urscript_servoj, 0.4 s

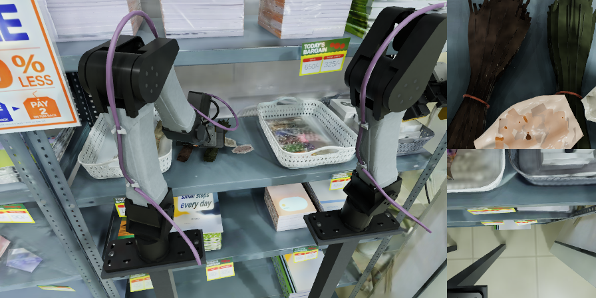R joints -80 70 73 -88 -28 -78, 106 -405 227, 47 -1 -88, -3 -100 -1, 93. L joints -26 91 30 24 -11 -9, 357 92 58, 78 -17 -60, -20 -98 1, 92. Camera -348 139 521, 80 -13 -59, -16 -99 0
servoj([-1.4012, 1.2162, 1.2735, -1.5346, -0.4830, -1.3562]) # right
rq_move(0) # right
servoj([-0.4460, 1.5942, 0.5197, 0.4116, -0.1880, -0.1617]) # left
rq_move(3) # left

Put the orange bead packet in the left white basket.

servoj([-0.4256, 1.7010, 0.4803, 0.5842, -0.1432, -0.1552]) # left
rq_move(0) # left
